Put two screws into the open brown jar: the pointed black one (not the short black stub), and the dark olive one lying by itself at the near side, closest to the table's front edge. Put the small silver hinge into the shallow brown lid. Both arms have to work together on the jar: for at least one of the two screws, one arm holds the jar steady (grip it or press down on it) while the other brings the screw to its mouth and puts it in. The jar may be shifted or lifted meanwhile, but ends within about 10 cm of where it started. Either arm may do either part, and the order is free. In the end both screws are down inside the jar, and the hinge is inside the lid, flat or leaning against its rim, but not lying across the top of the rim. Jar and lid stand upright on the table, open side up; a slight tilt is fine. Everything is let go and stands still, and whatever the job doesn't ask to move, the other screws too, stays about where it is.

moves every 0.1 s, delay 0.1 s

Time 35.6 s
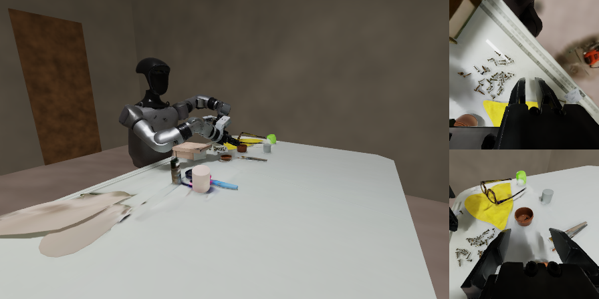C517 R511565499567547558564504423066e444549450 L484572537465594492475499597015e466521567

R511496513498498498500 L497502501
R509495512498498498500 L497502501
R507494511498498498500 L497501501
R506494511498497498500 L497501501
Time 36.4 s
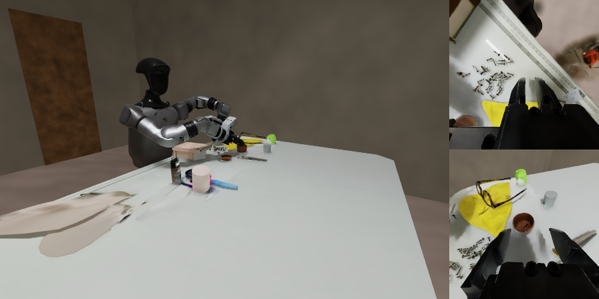C517 R516566503566548558565504424066e448547456 L484572537465593493475498597015e466521567

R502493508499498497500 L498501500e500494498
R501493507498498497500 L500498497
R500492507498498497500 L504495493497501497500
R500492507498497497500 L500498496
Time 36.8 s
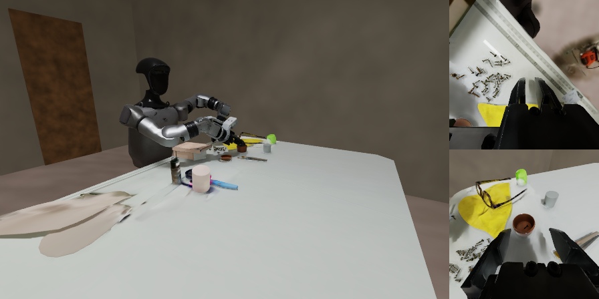C517 R517567503566548558564504424066e448546456 L483573538465593494476497597015e466520566

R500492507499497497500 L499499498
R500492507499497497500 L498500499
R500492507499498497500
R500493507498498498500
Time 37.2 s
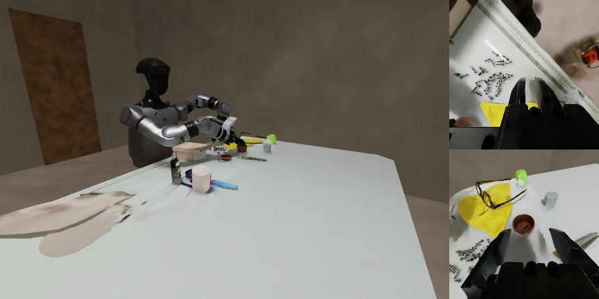C517 R517566504566548558565504424066e448546456 L483573537465593494476497597015e466520566

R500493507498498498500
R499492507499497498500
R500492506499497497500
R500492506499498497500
